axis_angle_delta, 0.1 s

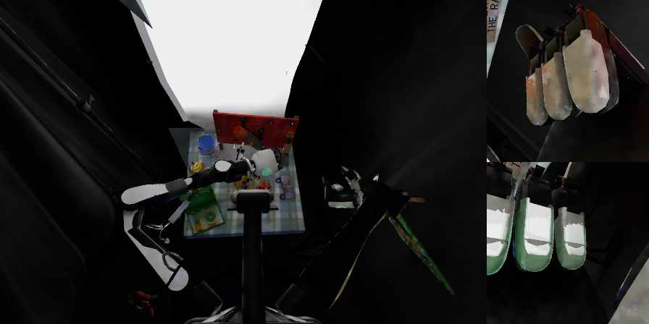R 411 -336 145, 92 -5 -38, 23 -72 66, 59, tips 47 120 71, 59 42 84, 27 85 -5, 45 78 -12, 57 81 -32. L 428 -71 124, -19 -31 -93, 31 -92 24, 55, tips 35 -114 75, 40 -36 83, 18 -76 6, 34 -76 -8, 48 -75 -21. Camera -30 3 1076, 47 2 -88, 1 -100 -1

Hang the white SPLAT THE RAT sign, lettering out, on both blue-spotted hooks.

right gripper: 6.3; index: 0.0 0.0 0.0
left position: -0.9 -3.4 -1.2; rotation: 0.51 -0.80 -0.31 5.6; gripper: 6.1; thumb: 0.0 0.0 0.0; index: 0.0 0.0 0.0
